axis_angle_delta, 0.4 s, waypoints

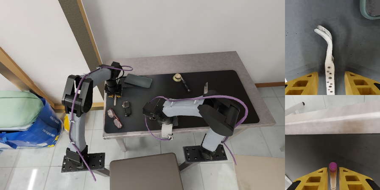R 177 -163 32, 20 -38 -90, 23 91 -33, 9. L 384 156 14, 1 0 -100, -7 -100 0, 28. Camera -150 9 861, 53 -2 -85, -7 -100 -2

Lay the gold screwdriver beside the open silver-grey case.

right position: 0.3 -0.2 -1.2; rotation: -0.59 -0.03 0.81 3.1; gripper: 0.0
left position: 0.1 0.1 0.2; rotation: 0.18 0.98 -0.12 0.1; gripper: 2.8
